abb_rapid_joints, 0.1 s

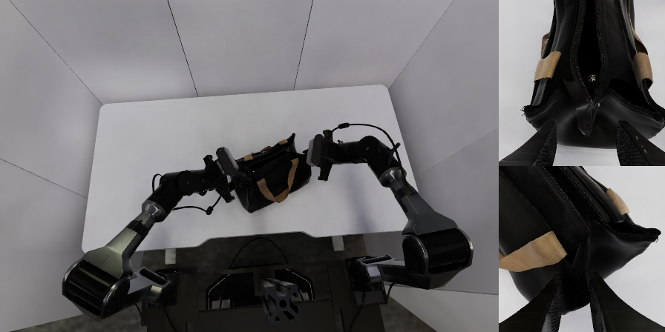R joints 3 88 -57 42 47 -100, 333 -156 194, 29 55 -78, 95 -21 21, 20. L joints -30 81 -53 -36 33 62, 284 66 199, 31 -57 -76, -91 -41 -6, 45. Camera 10 29 991, 36 -1 -93, -6 -100 -1
T_ROB_R: MoveAbsJ [3.3,88.1,-57.5,42.2,47.0,-99.7], vmax, fine, tool0;
T_ROB_R: g_MoveTo 20.2;
T_ROB_L: MoveAbsJ [-29.8,81.3,-52.5,-36.3,33.3,61.9], vmax, fine, tool0;
T_ROB_L: g_MoveTo 45.0;

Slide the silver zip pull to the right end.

T_ROB_R: MoveAbsJ [3.3,88.4,-57.4,42.0,47.6,-101.0], vmax, fine, tool0;
T_ROB_R: g_MoveTo 0.0;
T_ROB_L: MoveAbsJ [-28.3,85.9,-65.5,-24.5,43.2,53.2], vmax, fine, tool0;
T_ROB_L: g_MoveTo 86.6;
